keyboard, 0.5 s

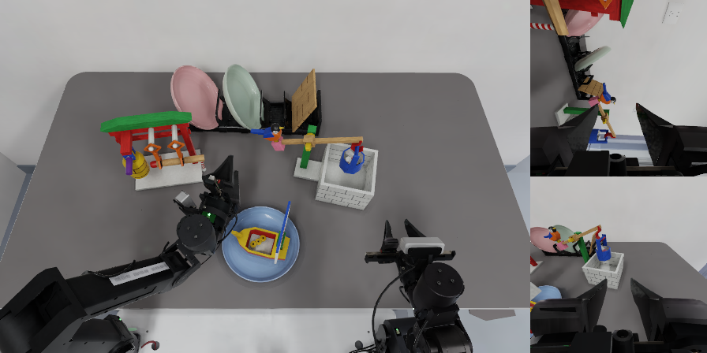R 289 691 232, -2 34 94, 100 1 2, 39. L -65 662 354, 29 -1 96, -10 -99 2, 61. Camera 880, 1 89 45, 100 -1 0

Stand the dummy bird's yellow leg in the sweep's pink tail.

L> a76 r2 s39 q2 j29 x1
